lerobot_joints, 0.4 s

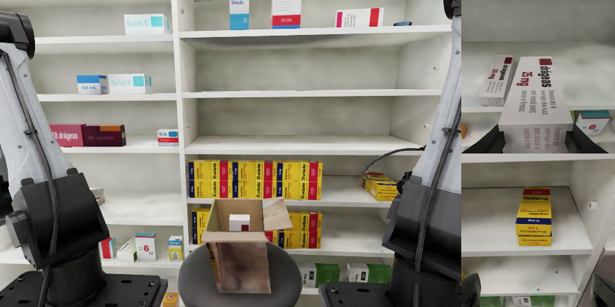R joints -52 104 18 60 -48 -20, 301 -385 151, 95 0 -30, 0 -100 -1, 78. L joints 57 122 28 64 54 24, 307 426 108, 96 -3 -29, -2 -100 2, 35. Camera -278 -8 368, 97 6 -24, 6 -100 -1
{"right_j1.pos": -51.6, "right_j2.pos": 104.1, "right_j3.pos": 17.5, "right_j4.pos": 59.9, "right_j5.pos": -48.3, "right_j6.pos": -20.0, "right_grip.pos": 80, "left_j1.pos": 56.5, "left_j2.pos": 122.2, "left_j3.pos": 27.6, "left_j4.pos": 64.1, "left_j5.pos": 54.3, "left_j6.pos": 24.4, "left_grip.pos": 36}

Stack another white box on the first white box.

{"right_j1.pos": -51.6, "right_j2.pos": 104.1, "right_j3.pos": 17.5, "right_j4.pos": 59.9, "right_j5.pos": -48.3, "right_j6.pos": -20.0, "right_grip.pos": 80, "left_j1.pos": 50.7, "left_j2.pos": 136.9, "left_j3.pos": 51.1, "left_j4.pos": 57.9, "left_j5.pos": 51.2, "left_j6.pos": 20.3, "left_grip.pos": 34}
